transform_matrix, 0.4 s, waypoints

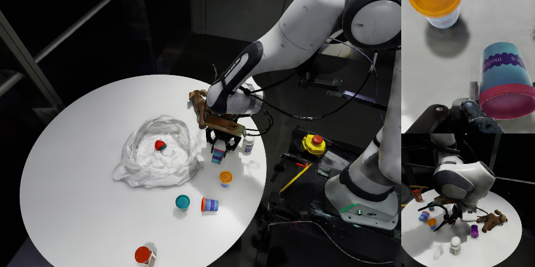R 465 1 52, -1 44 -90, 100 2 0, 50. Camera 327 497 860, 24 -55 -80, -92 -40 0
matrix: -0.018 1.000 -0.012 0.465 0.900 0.021 0.436 0.001 0.436 -0.003 -0.900 0.052; gripper: 0.050

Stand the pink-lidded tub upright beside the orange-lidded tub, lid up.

matrix: 0.134 0.991 0.003 0.441 0.990 -0.134 0.046 0.004 0.046 -0.003 -0.999 0.081; gripper: 0.010
